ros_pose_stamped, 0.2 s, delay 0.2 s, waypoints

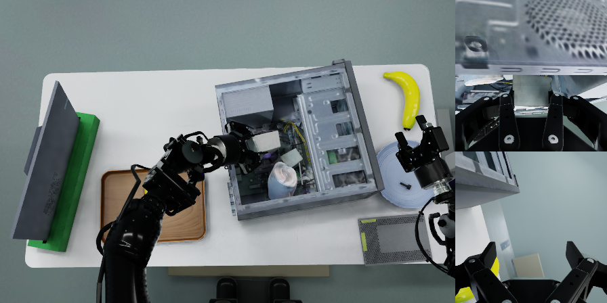R 550 -370 198, 95 30 -10, 17 -24 95, 88. L 513 -1 149, 29 -66 -69, 94 33 8, 45. Camera 211 45 1252, 25 3 -97, 0 -100 -3
right_pose: {position: {x: 0.5500, y: -0.3696, z: 0.1984}, orientation: {x: 0.519, y: 0.527, z: 0.594, w: 0.316}}
right_gripper: {position: 0.0884}
left_pose: {position: {x: 0.5131, y: -0.0008, z: 0.1495}, orientation: {x: 0.545, y: 0.741, z: -0.198, w: 0.338}}
left_gripper: {position: 0.0451}

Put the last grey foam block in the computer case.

left_pose: {position: {x: 0.5142, y: -0.0100, z: 0.1331}, orientation: {x: 0.548, y: 0.742, z: -0.196, w: 0.333}}
left_gripper: {position: 0.0239}
